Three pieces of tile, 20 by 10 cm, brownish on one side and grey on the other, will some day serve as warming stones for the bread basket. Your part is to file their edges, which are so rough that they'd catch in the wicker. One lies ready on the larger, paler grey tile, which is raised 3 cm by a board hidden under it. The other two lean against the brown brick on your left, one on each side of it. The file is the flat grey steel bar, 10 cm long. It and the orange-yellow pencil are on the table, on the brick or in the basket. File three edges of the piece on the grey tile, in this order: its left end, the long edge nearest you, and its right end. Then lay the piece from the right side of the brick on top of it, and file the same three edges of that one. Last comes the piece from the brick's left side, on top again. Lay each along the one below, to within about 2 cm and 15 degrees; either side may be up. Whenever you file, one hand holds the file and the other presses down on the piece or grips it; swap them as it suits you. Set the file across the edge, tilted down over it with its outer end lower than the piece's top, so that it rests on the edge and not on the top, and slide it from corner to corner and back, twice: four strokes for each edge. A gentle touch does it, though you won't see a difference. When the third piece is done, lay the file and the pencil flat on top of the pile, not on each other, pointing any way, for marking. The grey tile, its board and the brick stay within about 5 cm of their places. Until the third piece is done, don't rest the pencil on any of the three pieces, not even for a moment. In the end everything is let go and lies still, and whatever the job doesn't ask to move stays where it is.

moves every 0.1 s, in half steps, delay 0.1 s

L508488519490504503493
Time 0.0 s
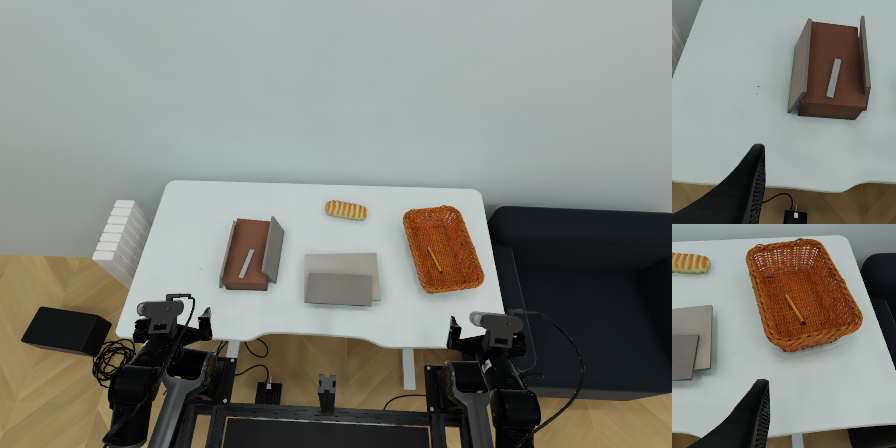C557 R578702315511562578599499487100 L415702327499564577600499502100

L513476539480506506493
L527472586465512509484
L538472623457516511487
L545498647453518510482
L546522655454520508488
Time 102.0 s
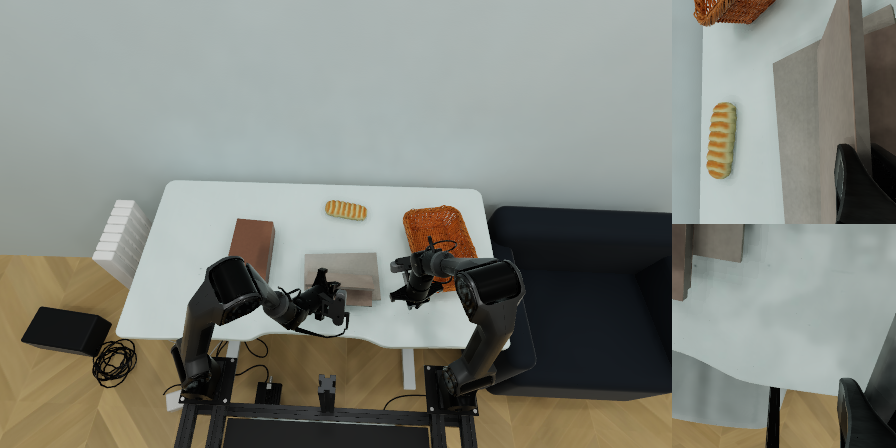C557 R557756344501599486598501517013 L503750360557561555492571430008

L510482501508502493493
L510484501506502494493
L510484499506502496493
L508486499504502496493
L504490500
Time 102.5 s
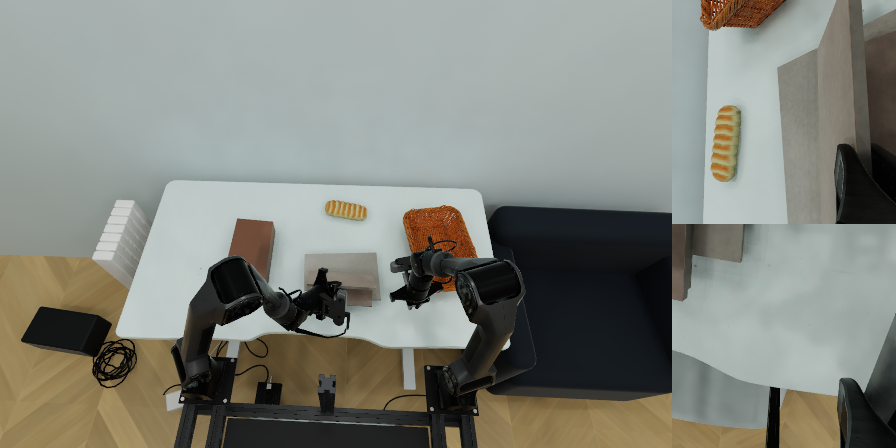C557 R557756344501599486598501517013 L504749360559559556493572431008

L502492502
L502494502
L500494502
L500496502
hold
hold
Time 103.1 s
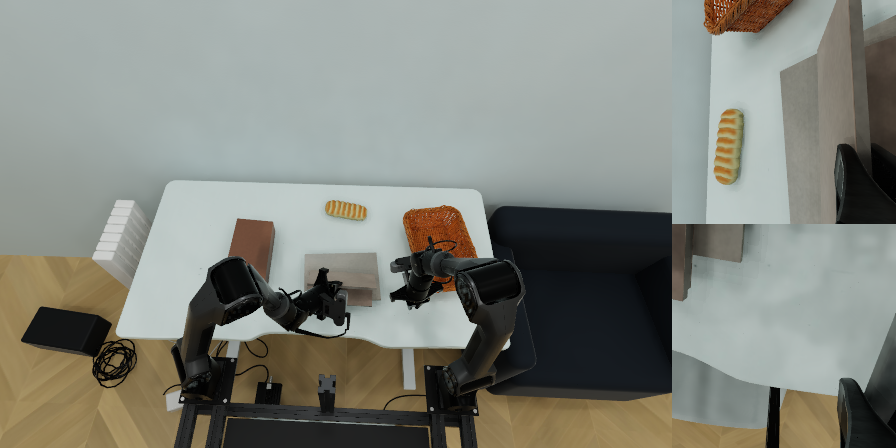C557 R557756344501599486598501517013 L504749360559558556493573432008

hold
L490512503
L482524503498500498493
L484530503
L486534501
L492528497498500502514
L496520494498500502511
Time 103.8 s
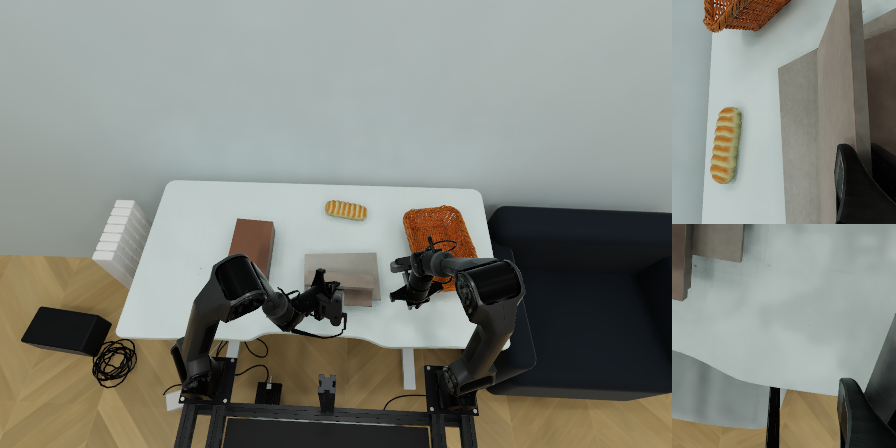C557 R557756344501599486598501517013 L503751361561556556495573432009

L497524490498500502517
L495536482496500504510
L494546478494500506511
L492552479494500506507
L492554481494500506505
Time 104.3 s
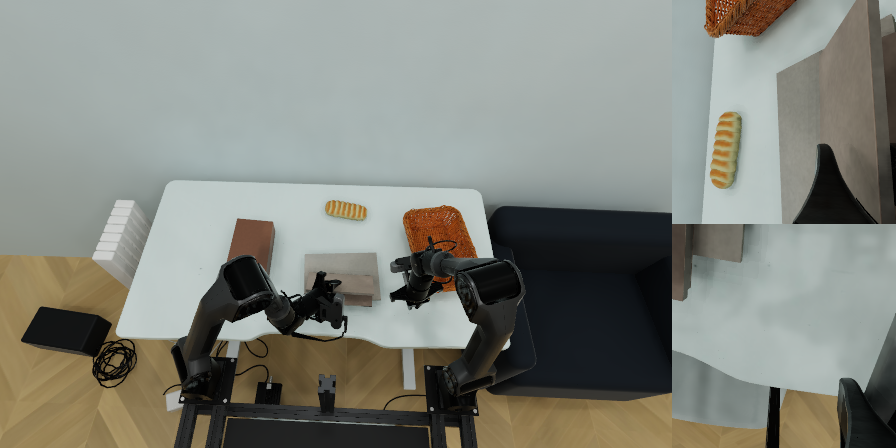C557 R557756344501599486598501517013 L504753359563554556496574433032

L493552485494498504500
L491548487494498504500
L491542491496498504500
L491534489496498506500
L489528485496498506500
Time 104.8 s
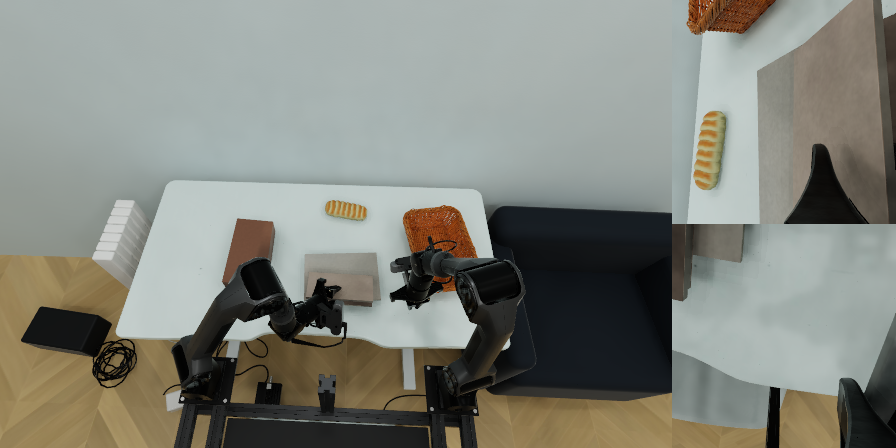C557 R557756344501599486598501517013 L504758357563555556495574433035

L488526481496498506500
L486526477496498506500
L486526471494498506500
L483528467494496506500
L483500461492494505500
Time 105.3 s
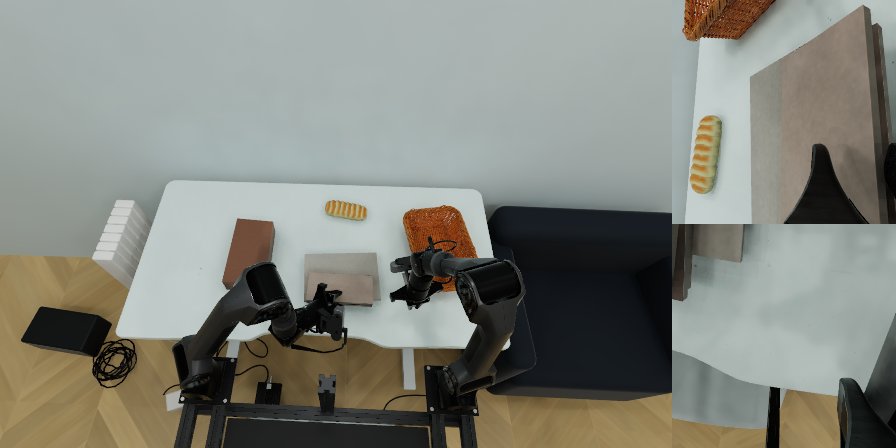C557 R557756344501599486598501517013 L505759354564554555495574433035

L479474458490492505500
L466484477466478503500
L456508497442466500500
R469498512498506500500 L436532507418450500500
R438494525494510500500 L421540512404438499500
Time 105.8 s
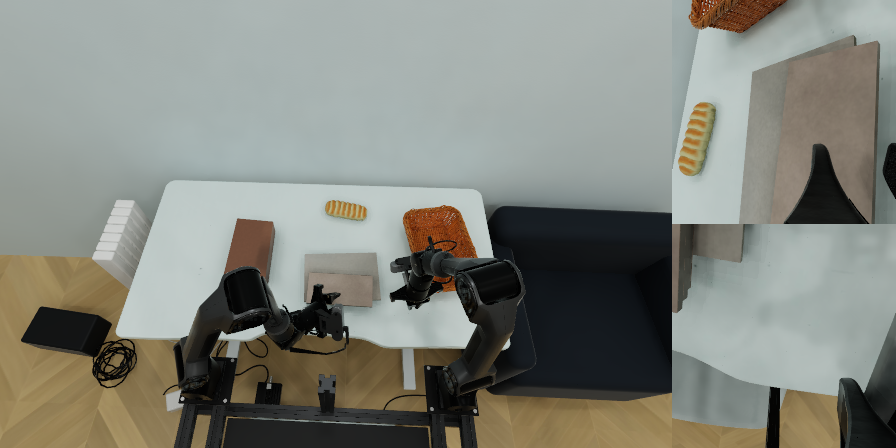C557 R557756344501599486599501517013 L502753350560560554508562422035

R386488535490516503500 L414538503402430500500
R350482536488522503500 L408532497402426502500
R329490517484524503500 L391528492408420507500
R323498500482524503500 L379526487411416513500
R328514477480522502500 L382522481425422516500
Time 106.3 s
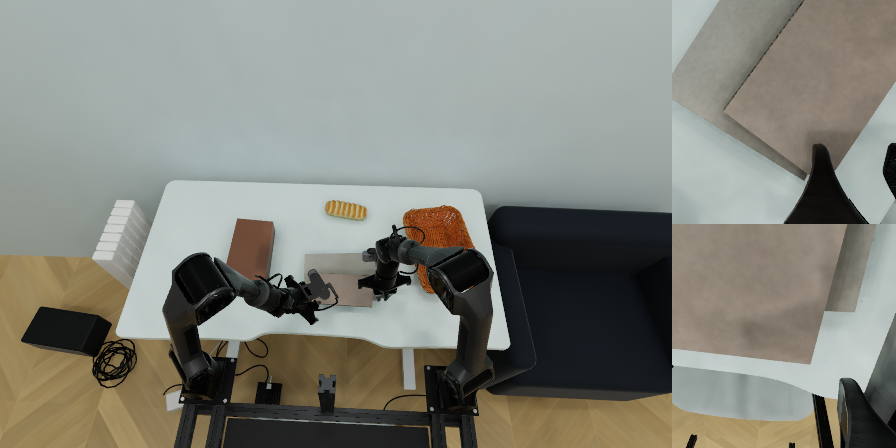C557 R531756351498598479600503504013 L484756354538586534555508417035

R386510477484514499500 L402518479443436518500
R389516468484514499500 L386516481448432526500
R403516469486512499500 L382514483456436531500
R403516467488512497500 L382510479458436531500
R436506473492506499500 L422508480472458522500
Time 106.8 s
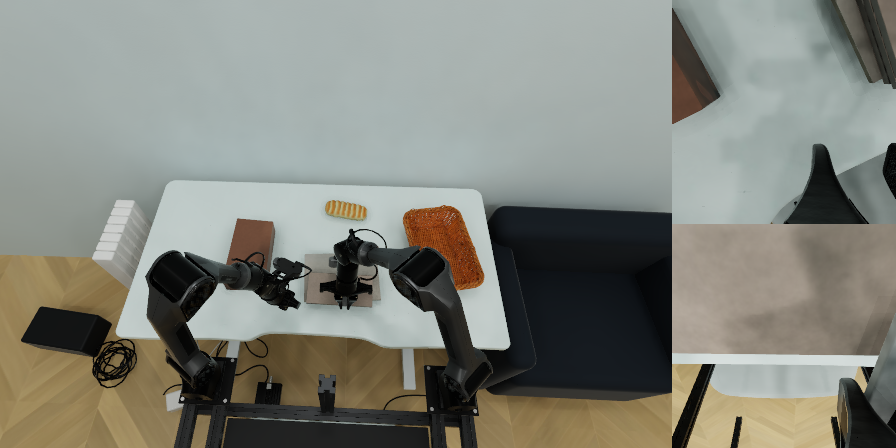C557 R506761346495595469600502492013 L462757353515598515589493455035

R467498485 L458506481481480516500
R487492493 L481506485489494509500
R492492499 L487506487490498507500
R492492499 L487506487492500507500
R494494498 L489506487492500507500
